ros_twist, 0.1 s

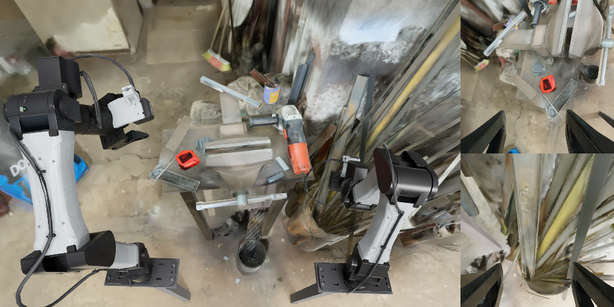R 366 -370 -68, 68 -19 -71, -17 -98 11, 63. L 266 263 377, 49 -46 -74, -87 -34 -37, 56. Camera -120 39 892, 52 2 -86, 3 -100 -1

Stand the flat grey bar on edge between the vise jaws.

right_twist: {linear: {x: 0.041, y: 0.022, z: -0.131}, angular: {x: 0.01, y: -0.07, z: -0.20}}
right_gripper: {position: 0.064}
left_twist: {linear: {x: 0.000, y: 0.000, z: 0.000}, angular: {x: 0.00, y: 0.00, z: 0.00}}
left_gripper: {position: 0.056}
